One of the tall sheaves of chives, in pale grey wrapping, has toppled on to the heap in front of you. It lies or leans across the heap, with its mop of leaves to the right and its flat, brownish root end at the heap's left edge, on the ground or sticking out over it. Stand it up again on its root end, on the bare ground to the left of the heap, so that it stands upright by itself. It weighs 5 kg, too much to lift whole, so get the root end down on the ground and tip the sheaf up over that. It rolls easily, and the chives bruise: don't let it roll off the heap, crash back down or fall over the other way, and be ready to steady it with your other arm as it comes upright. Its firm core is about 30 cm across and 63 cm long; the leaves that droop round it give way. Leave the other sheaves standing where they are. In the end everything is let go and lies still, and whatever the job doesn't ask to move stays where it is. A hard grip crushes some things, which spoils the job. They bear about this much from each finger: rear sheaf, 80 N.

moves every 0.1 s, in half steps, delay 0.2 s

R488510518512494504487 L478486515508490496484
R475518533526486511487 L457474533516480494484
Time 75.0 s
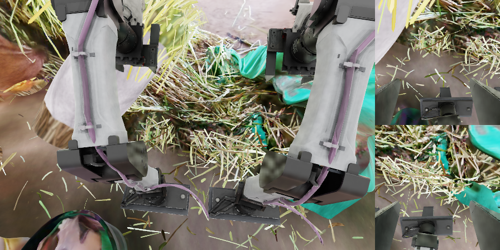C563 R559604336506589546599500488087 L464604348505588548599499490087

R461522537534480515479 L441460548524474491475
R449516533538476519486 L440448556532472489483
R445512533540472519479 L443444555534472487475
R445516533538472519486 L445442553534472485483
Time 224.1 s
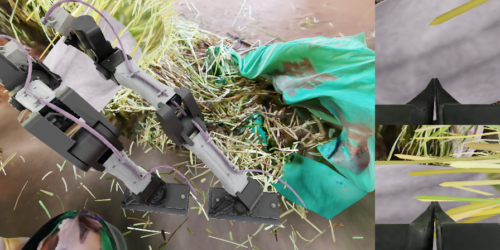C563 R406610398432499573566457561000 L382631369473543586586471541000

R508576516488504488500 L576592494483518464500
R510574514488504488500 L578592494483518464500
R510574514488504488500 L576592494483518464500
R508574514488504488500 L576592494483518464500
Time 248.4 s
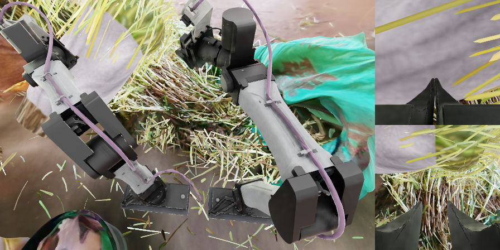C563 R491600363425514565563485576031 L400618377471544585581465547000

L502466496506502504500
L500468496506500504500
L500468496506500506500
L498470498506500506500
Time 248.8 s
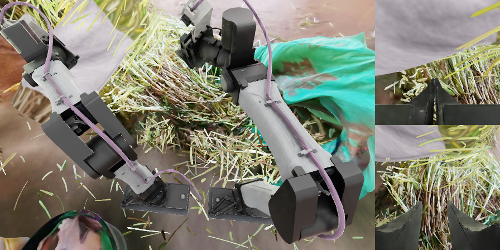C563 R491600363425514565563485576031 L401618377473544585582464545000

L498476500504500504500
L496486502
L496494502
L498500500
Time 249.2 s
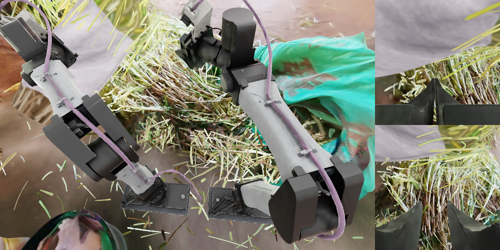C563 R491600363425514565563485576031 L402614377472541587583465544000

hold
hold
L470494501506500500500
L440488502512502500500
L416488504514504500500
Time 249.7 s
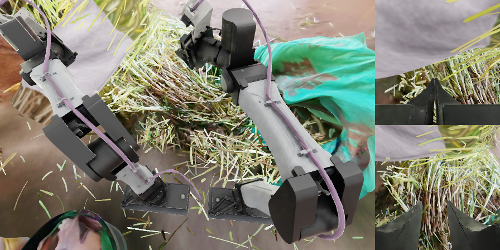C563 R491600363425515565563485576031 L401613377472541587583465543000

L412508514512506496500
L417520522510508494500
L421520528510510494500
L425520534510508494500
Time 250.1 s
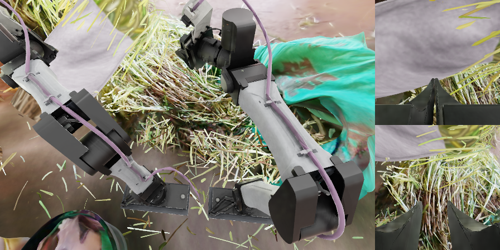C563 R491600363425515565563485576031 L386608378471531590584463540000

L425524542512508494500
L427530546510506494500
L427540548508506492500
L427544550506504490500
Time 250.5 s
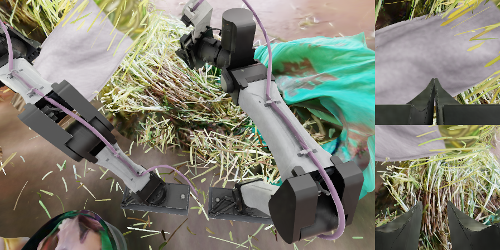C563 R491600363425515565563485576031 L374607384473523594586462534000

L429546552506504492500
L431552554504502492500
L431558554504502492500
L431562554502502490500
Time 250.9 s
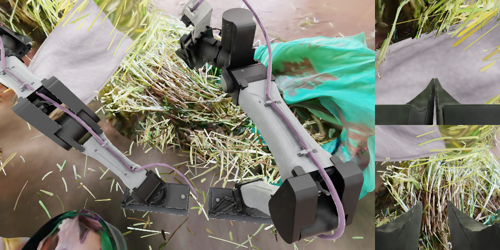C563 R491600363425515565563485576031 L362609393476518595587460530000

L437580552500502490500
L443592551498500490500
L447600549496500490500
L467594535496500490500
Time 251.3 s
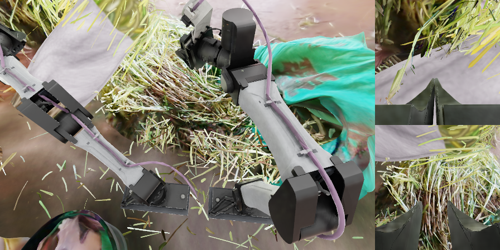C563 R491600363425515565563485576031 L352613402476515596587459528000

L485586524496500492500
L500574516494500490500
L504576514492502488500
R482502508502500498495 L506580514490502488500
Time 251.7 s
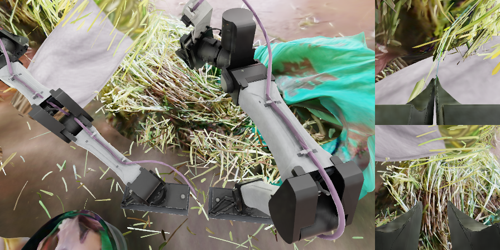C563 R491600363425515565563485576031 L348621405477516596587459528000

R462504515506502498495 L508584516490502488500
R447508521508504496493 L508584516490502488500
R441520526504504494500 L508580516490502488500
R445528533504508492493 L506568514492502490500
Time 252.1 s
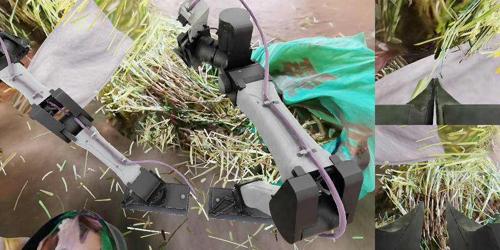C563 R486598364425511565563482575025 L348623405477517596586458528000

R445522537506508494495 L504566512492502490500
R445512537508510494493 L504566512492500490500
R445510537508510494500 L504566512494500490500
R443502537510508494494 L504562510494500492500
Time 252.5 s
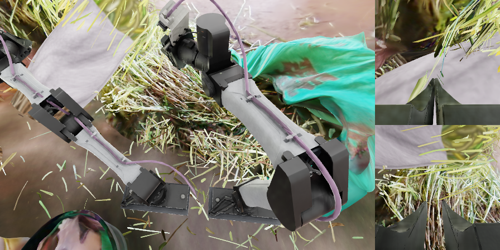C563 R477602367426511567564478574017 L348624406477517596586458528000

R445492537512508494500 L502548506494500492500
R443490537512508496500 L514524508498506492500
R441492536512508496500 L528512511500512492500
R439496534512508496500 L544512515500518490500
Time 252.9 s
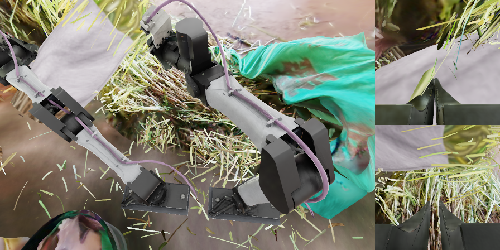C563 R468604370428510569565473572011 L349630407479520596585455528000

R439498534510506496500 L558512520502526486500
R439498534510506496500 L562516512500524486500
R439498534510506496500 L568518504496524486500
R437500532510506496500 L574522494492520484500
